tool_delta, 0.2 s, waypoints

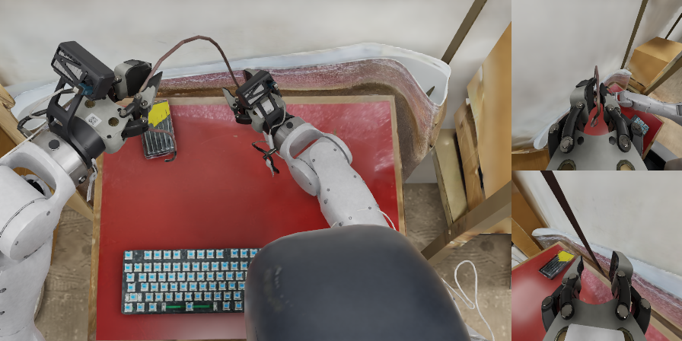R -40 1140 565, -66 14 74, 75 0 67, 48. L -135 748 380, 61 17 77, 78 0 -62, 4. Camera 1284, 0 95 32, 100 0 0

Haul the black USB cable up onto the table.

R501500495500500500480 L500500500500500500496
